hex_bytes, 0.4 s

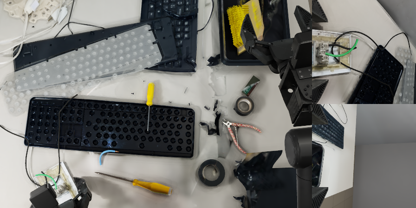R 256 856 457, -17 23 96, 98 0 18, 108. L -250 1086 76, -34 75 57, 86 1 51, 105. Camera 1091, 0 96 26, 100 0 0

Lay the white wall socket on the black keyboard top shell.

8008008008008008000008098007FB7EE804801598
